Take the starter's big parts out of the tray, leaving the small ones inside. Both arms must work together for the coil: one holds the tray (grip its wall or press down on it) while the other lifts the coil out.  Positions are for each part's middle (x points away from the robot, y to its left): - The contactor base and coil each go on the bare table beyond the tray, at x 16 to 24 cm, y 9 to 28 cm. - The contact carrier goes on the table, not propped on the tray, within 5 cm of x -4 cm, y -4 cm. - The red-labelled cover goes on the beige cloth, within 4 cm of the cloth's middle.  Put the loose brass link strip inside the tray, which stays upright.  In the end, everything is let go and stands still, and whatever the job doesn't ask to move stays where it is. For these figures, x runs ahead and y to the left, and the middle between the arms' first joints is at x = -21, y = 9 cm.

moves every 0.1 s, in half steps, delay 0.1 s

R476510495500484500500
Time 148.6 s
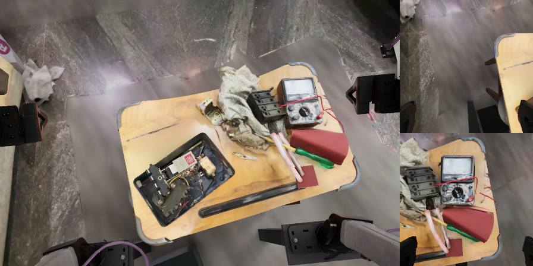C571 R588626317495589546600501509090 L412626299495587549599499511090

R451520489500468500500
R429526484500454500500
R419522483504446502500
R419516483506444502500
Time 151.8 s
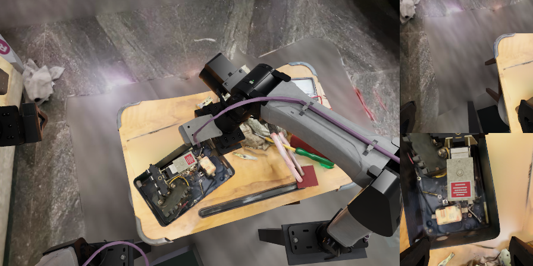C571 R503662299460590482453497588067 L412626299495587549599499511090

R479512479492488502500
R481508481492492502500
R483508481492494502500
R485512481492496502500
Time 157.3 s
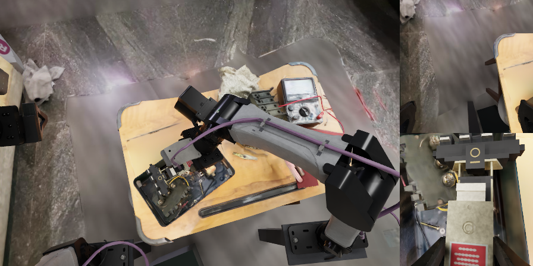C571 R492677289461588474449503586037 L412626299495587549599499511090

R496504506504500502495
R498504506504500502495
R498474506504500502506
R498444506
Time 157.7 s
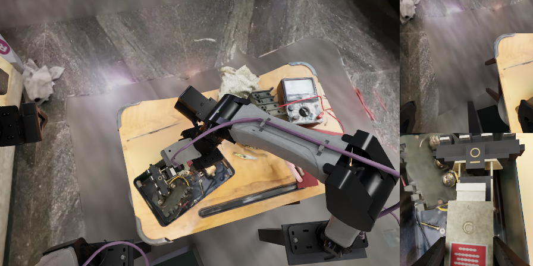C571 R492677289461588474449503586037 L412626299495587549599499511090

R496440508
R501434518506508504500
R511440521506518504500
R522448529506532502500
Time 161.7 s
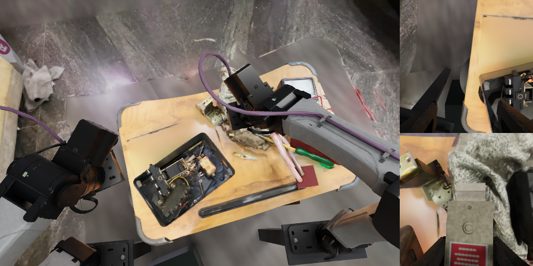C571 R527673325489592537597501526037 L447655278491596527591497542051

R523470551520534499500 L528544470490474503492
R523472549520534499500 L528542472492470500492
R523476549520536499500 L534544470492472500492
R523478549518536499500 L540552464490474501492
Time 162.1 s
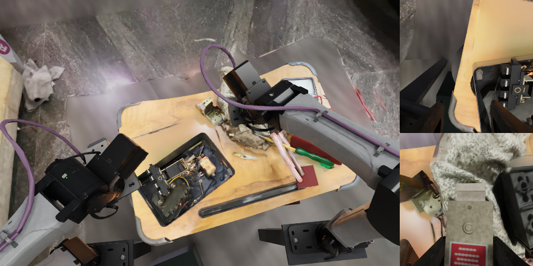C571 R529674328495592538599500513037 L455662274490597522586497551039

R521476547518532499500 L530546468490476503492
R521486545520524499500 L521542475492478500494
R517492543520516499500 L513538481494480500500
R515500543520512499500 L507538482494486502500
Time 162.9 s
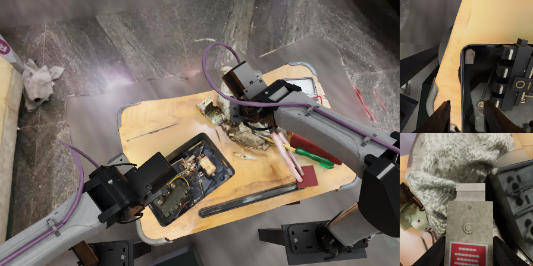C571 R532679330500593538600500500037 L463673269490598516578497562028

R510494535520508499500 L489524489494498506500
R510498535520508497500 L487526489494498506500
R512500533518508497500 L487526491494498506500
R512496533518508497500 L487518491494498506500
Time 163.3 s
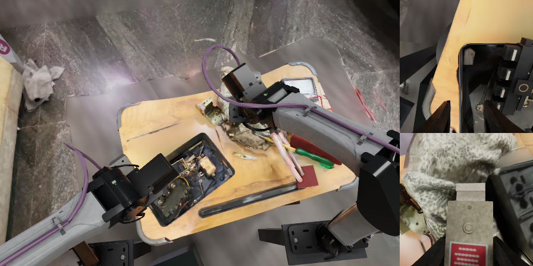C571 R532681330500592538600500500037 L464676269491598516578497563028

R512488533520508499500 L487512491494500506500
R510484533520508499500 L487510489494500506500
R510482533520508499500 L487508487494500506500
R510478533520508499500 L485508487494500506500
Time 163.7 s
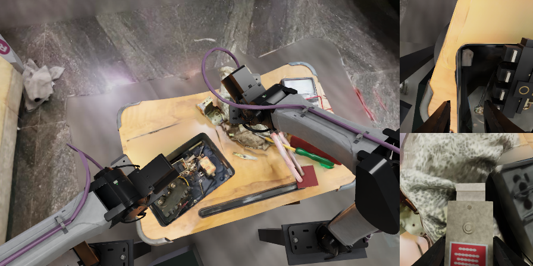C571 R532682330500592538600500500037 L464677270491598516578497563028

R510480533518508497500 L485508487494500508500
R512480533518506497500 L485508487492500508500
R512480533518506497500 L483508487492500508500
R512480533518506497500 L483508487494500508500
R512480533518506497500 L485506487494500506500
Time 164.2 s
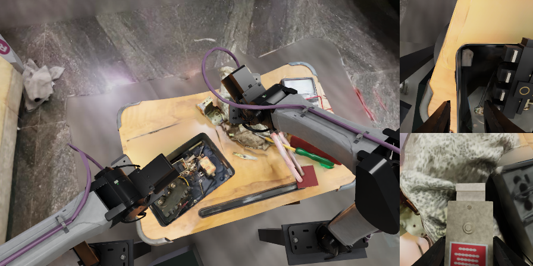C571 R532682331500592539600500500037 L464677270491598516578497563028

R512480533518508497500 L485506487494500506500
R510480529516506497500 L483506487494500506500
R505484522514504497500 L485506487494500506500
R503486516510502499500 L485506487494500506500
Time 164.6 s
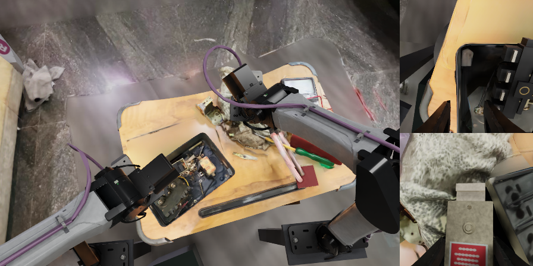C571 R533682333501591542600499498037 L464677270491598516578497563028

R503486514510502499500 L485506487494500506500
R503488512508502500500 L485506487494500506500
R503488512508502500500 L485506487494500506500
R503488510508502500500 L485504487494500506500
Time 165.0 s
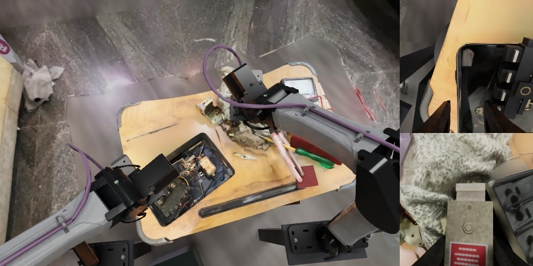C571 R533681333501590543600499498037 L464677269491598516578497563028

R503488512508502500500 L487502489494500506500
R503488512508502500500 L492502492
R503488512508502500500 L494502494
R505488512508502500500 L494502496
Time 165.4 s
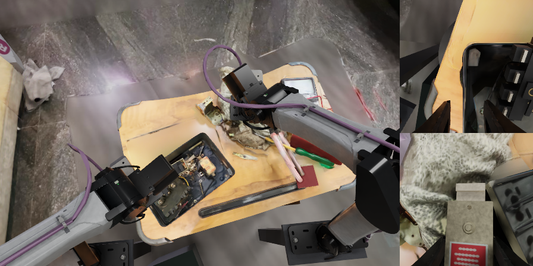C571 R533681333501590543600499498037 L463678269489598514578499563028

R503488510508502500500 L494502496
R503488510506502500500 L494502496
R504490508506502500500 L494502496
R504490508506502500500 L494502496
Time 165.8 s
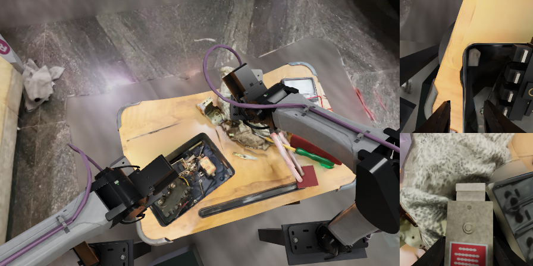C571 R533681334502590543600499498037 L463678269489598514578499563028

R502490508506502500500 L496502496
R504490506506502500500 L496500496
R504490506
R502490506
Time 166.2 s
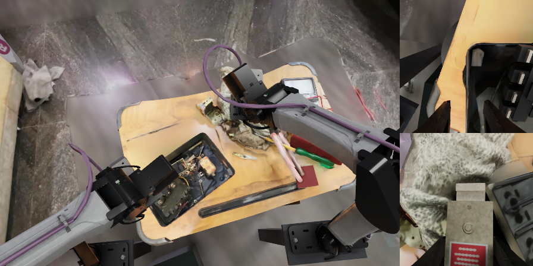C571 R533681334502590544600499498037 L462678268488598513578501563028

R502490506
R502490506
R502496508
R503502510
R503504510
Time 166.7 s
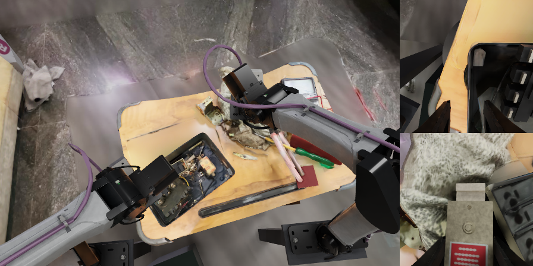C571 R533681334502590544600499497037 L462678268488598513578502563028

R502508508
R502512508
R502518506
R502520506
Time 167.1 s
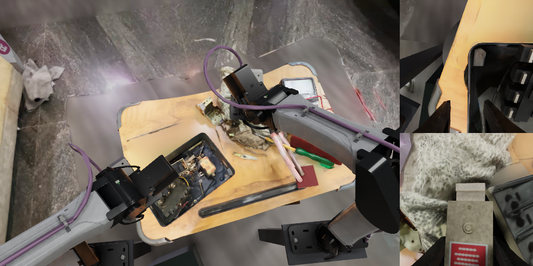C571 R533682335501589545600500497037 L462678268488598513578502563028

R502522504
R502522504
R502520506
R502522506
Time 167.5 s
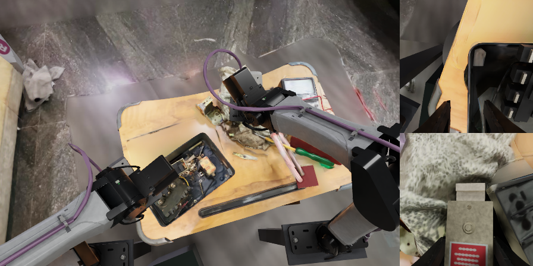C571 R533685334501589545600500497037 L462678268488598513578502563028

R502520506
R502522506
R502522504
R502526504
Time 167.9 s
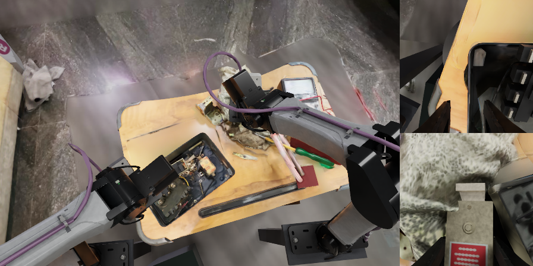C571 R532687335501589546600500497037 L462678268488598513578502563028

R504528502
R504530498
R506528496
R500500500500500500500
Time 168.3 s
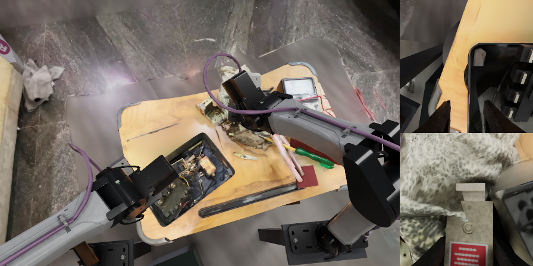C571 R532687336501588548600501497037 L462678268488598513578502563028

R500500500
hold
hold
R500500500500500500514
R500502500500500500509
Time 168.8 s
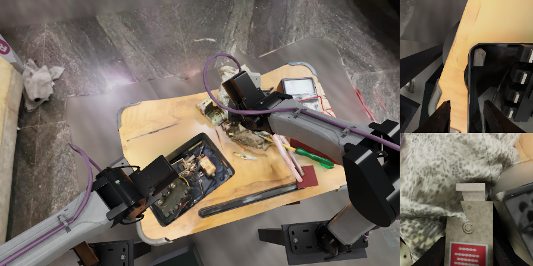C571 R532688336500587549600501497039 L462678268488598513578502563028

R500502500
R500502498
hold
hold
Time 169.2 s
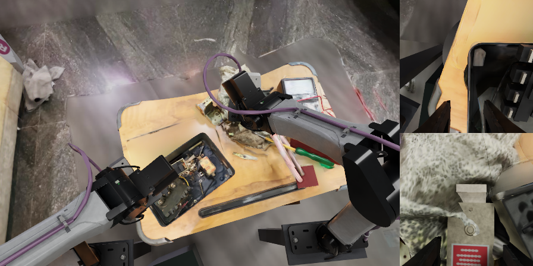C571 R532688336501587549600501496046 L462678268488598513578501563028

hold
R500472498 L500510502
R498442496 L500518504
R498416494 L500526504
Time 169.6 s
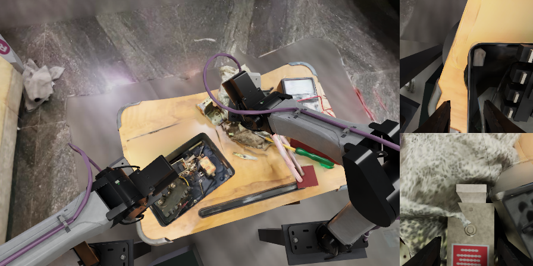C571 R532687336501588548600501496046 L462678268488598513578501563028

R489396481500494500500 L496544506
R486390465500490502500 L492558506
R490420461498490498500 L494552506
R482456439496482496500 L498540506
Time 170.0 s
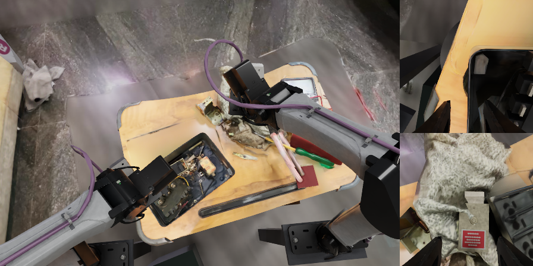C571 R531674335499587550600502498046 L461683268488598513577501564028

R477480423494476496500 L504528508
R475490409494470496500 L500526504
R472492403494466496505 L496528500
R470492404496466498505 L494528498
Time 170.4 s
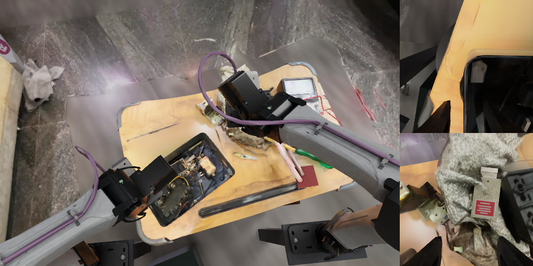C571 R527671325495587549600501509047 L462685270489598514577499563028

R468494406496466498500 L496526498
R468496404494464498500 L496524498
R468496406494464498500 L496520498
R470496408494466498500 L494518496
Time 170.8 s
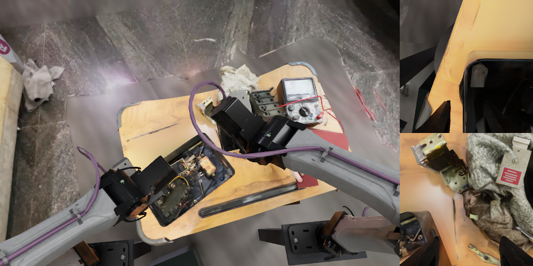C571 R521670312488588547597499526050 L462687270489598515577499563028

R472498405494466498500 L494518496498502504495
R472498405494466498500 L494520496496502504495
R474498405494466496500 L494520496496502504490
R473504411494466496500 L494518496496502504490
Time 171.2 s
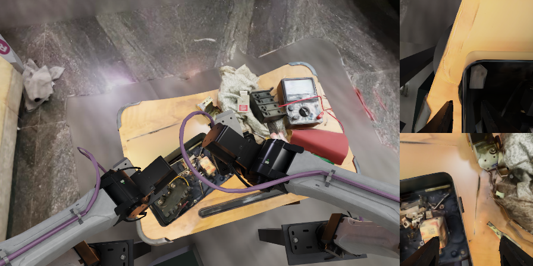C571 R516670298481588544591499542050 L462687270489598515577499563022

R477510423494470496500 L494516494498502504490
R482514435494474496500 L494516494496502504492
R491508456494482498500 L492516494496502504494
R491512477494488500500 L494516496498502502495
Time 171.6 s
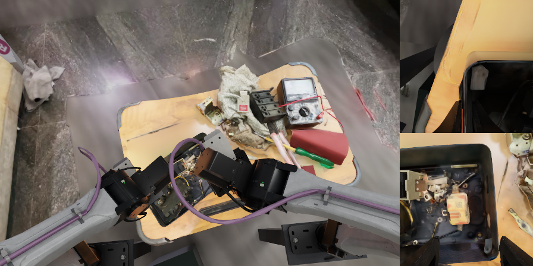C571 R511672288477589539584498555050 L462688270489598514577500563007

R491520488496492500500 L498516498498500502495
R490526493496494502500 L498514500
R490528495496496500500 L498514500
R490526495496496500500 L498514500
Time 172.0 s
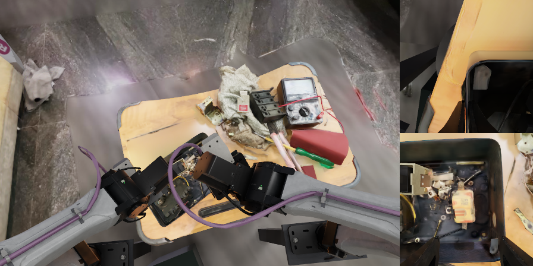C571 R510674287476589539582498557050 L461688270488598514578501562003

R488524497496496500500 L498514500500498500505
R490524497496496500500 L498516500
R492524498496496500500 L498514498
R494522496496494500500 L498514498
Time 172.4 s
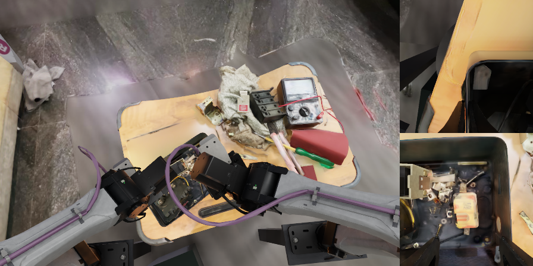C571 R509676287475589539582498557050 L461688270488598514578501562003

R494516494496494500500 L496514498
R496512494496496500500 L496514498
R498510494 L498514498
R500510494496496498500 L498514498
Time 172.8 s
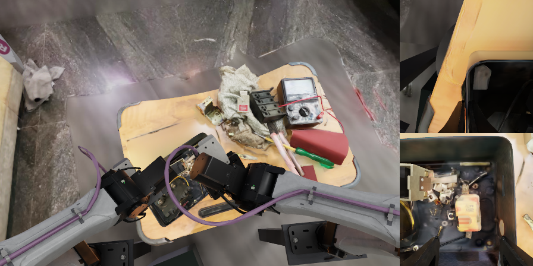C571 R508678287474589539582499558050 L461688270488598514578501562003

R500510492494496498500 L496514498
R500510492494496498500 L496514498
R500510492496498498500 L496514498
R502510494 L496514498
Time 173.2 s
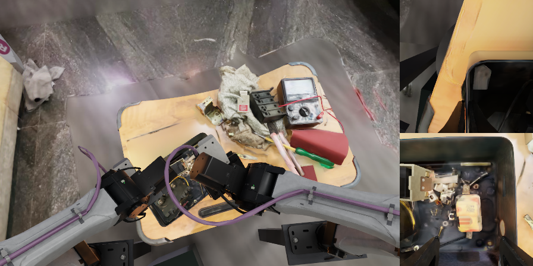C571 R508678287474589538582499558050 L461688270488598514578500562003

R502510494 L496514498
R502510494 L496514498
R502510494 L498514498
R502510494 L498514498
R502508494 L498514498
R500506494 L496514498
R500502496 L496514498
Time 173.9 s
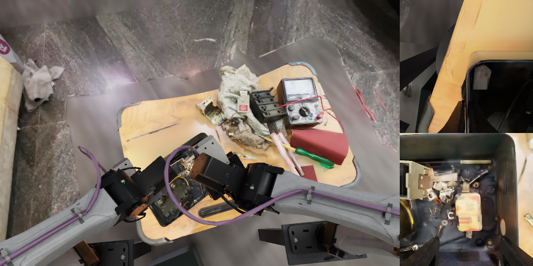C571 R508678287475589538581499558050 L461688270488598514578500562003

R500502496 L496514498
R500502496 L498514498
R500502496 L498514498
R500502496 L496514498
R500502496 L496514498
L496514498
R498512504 L496514498
R497520510 L498514498
R491536517 L498514498
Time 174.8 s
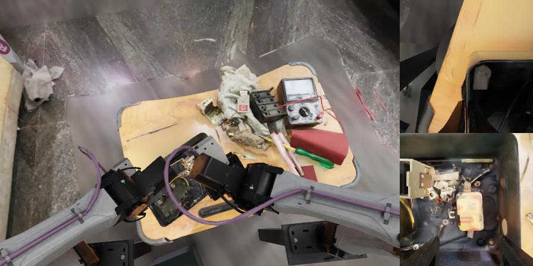C571 R508679287475589537581499558050 L461688270488598514578500562003

R485546523 L498514498
R481544525 L496514498
R477538525 L496514498
R477522521502500506500 L498514498
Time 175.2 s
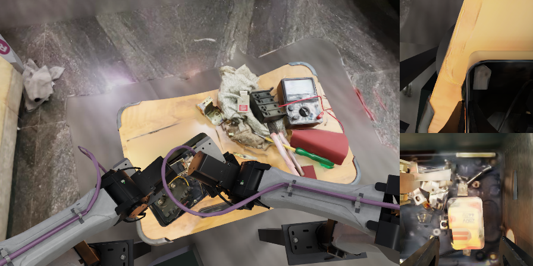C571 R508688289477591536581498558050 L461688270488598514578500562003

R479510517502500506500 L498514498
R483506513502500506500 L496514498
R485504513 L496514498
R487500511502500504495 L498514498
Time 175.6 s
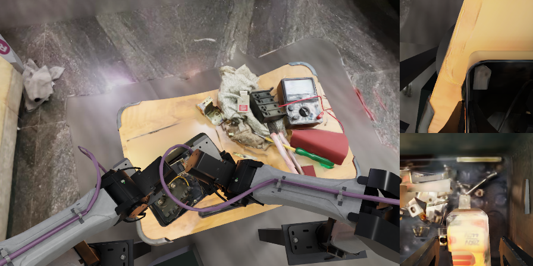C571 R506691291476590536581499558050 L461688270488598514578500562003

R490498509502500504495 L498514498
R492494508502500502490 L496514498
R494494508502500502490 L496514498
R494494506502500502490 L496514498
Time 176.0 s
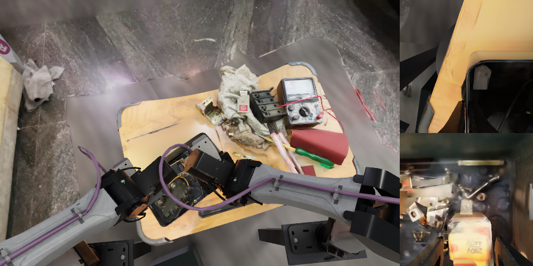C571 R505692291476590536581499558041 L461688270488598514578500562003

R494494506502500502490 L496514498
R494494506502500502490 L498514498
R494494506500500502490 L496514498
R494494506500500502490 L496514498
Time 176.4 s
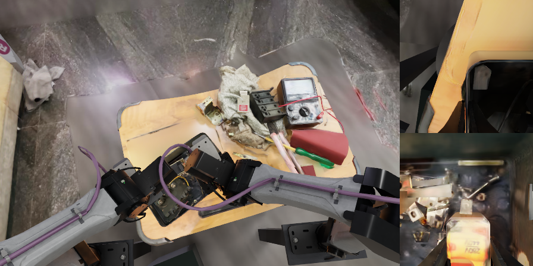C571 R505692291476590536581499558030 L461688270488598514578500562003

R494494506502500502495 L496514498
R494494506502500502495 L496514498
R494460506502500502495 L498514498
R494426506502500502505 L498514498
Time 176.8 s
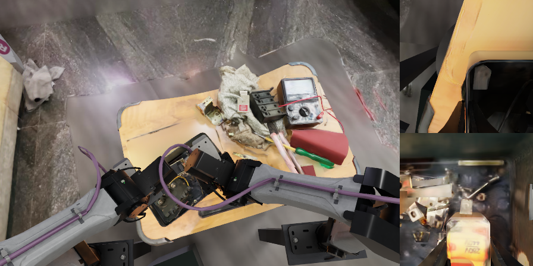C571 R505692291476590536581499558030 L461688270488598514578500562003

R494394506 L496514498
R490366509502500506500 L496514498
R491364515504500508500 L496514498
R497378516 L496514498
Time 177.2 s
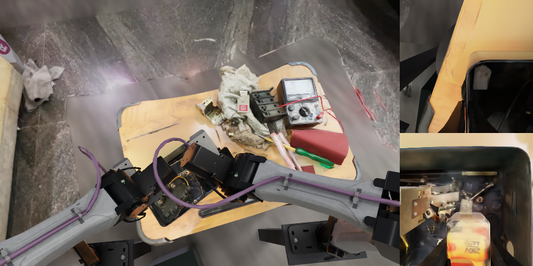C571 R503680292476590536581499558030 L461688270488598514578500562003

R492416537500506500500 L498514498
R483442557500512498500 L496514498
R478460565500516498500 L498514498
R472482572500518498500 L498514498
